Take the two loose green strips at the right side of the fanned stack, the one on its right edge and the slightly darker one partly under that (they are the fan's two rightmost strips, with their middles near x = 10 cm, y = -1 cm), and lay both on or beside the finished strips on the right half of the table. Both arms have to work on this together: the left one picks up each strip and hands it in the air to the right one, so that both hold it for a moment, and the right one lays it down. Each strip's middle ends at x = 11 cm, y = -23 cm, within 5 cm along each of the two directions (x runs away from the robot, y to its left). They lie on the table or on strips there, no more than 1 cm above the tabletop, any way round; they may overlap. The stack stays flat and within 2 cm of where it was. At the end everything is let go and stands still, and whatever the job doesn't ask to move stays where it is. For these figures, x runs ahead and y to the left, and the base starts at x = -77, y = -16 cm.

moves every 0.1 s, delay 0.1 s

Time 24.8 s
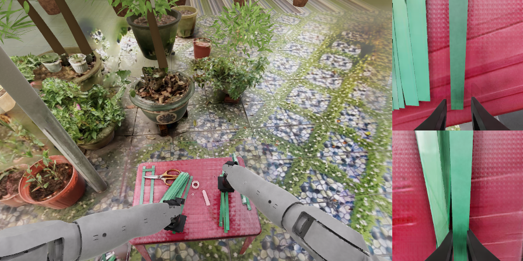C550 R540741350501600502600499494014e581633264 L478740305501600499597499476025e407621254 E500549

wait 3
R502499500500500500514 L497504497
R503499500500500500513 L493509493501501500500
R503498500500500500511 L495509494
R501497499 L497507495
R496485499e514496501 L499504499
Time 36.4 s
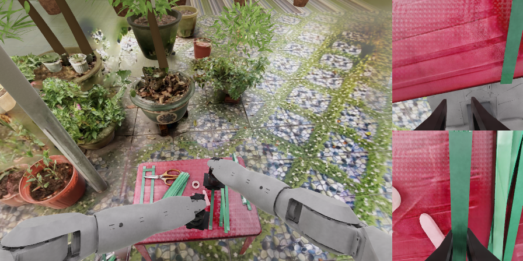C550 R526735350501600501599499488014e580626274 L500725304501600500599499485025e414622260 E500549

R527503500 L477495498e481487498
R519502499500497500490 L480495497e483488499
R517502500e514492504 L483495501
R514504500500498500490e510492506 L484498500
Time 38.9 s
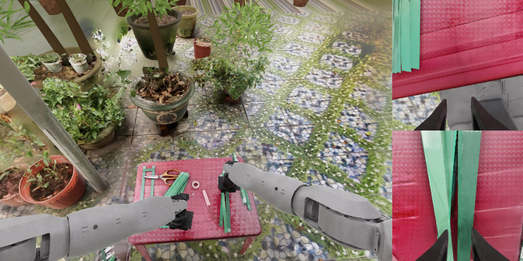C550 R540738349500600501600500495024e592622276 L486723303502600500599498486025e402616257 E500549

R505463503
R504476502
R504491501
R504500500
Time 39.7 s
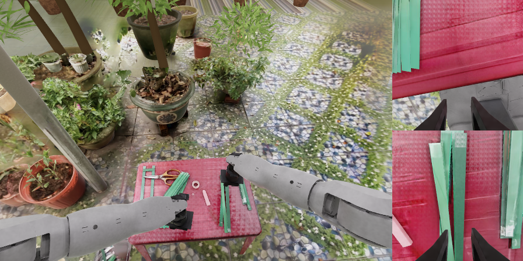C550 R542727351500600502600500494024e601618276 L486723303502600500599498486025e402616257 E500549

hold
hold
hold
hold
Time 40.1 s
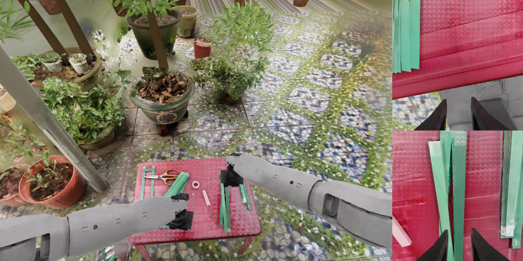C550 R542727351500600502600500494024e601618276 L486723303502600500599498486025e402616257 E500549

hold
hold
hold
hold
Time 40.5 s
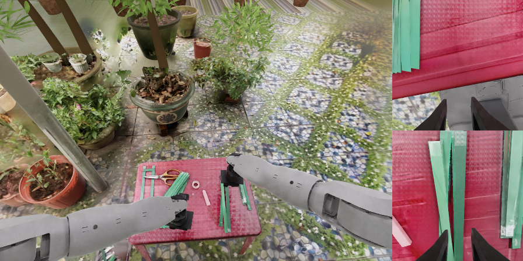C550 R542727351500600502600500494024e601618276 L486723303502600500599498486025e402616257 E500549

hold
hold
hold
hold
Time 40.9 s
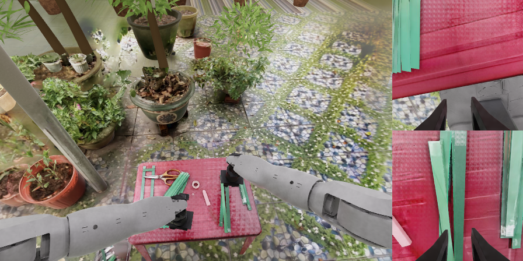C550 R542727351500600502600500494024e601618276 L486723303502600500599498486025e402616257 E500549

done
